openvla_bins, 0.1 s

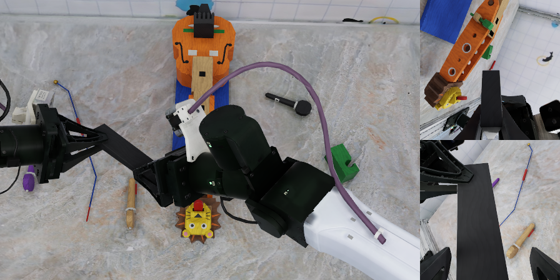R -80 40 679, -78 -5 62, 60 -30 74, 67. L -169 1 692, 83 -6 55, 33 -75 -58, 12. Camera 841, 2 -47 -88

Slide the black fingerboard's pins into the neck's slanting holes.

128 127 128 129 127 128 187 128 128 128 127 128 128 0
